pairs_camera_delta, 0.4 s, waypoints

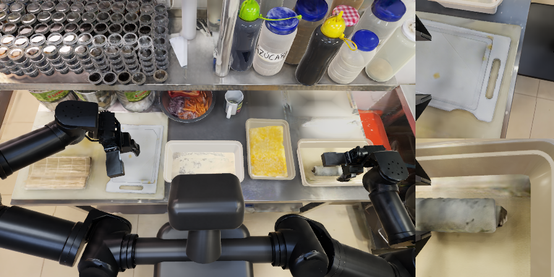R 533 134 1059, -1 41 91, -1 -91 41, 55. L -296 57 951, -2 41 91, -98 16 -9, 66. Camera 1067, 2 -41 -91

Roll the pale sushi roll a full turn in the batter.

R: position x=+0 y=+2 z=+23 rotation rx=-0.4 ry=-0.3 rz=-0.4 grip=-7 | L: position x=+0 y=+0 z=+0 rotation rx=+0.0 ry=+0.0 rz=+0.1 grip=+1
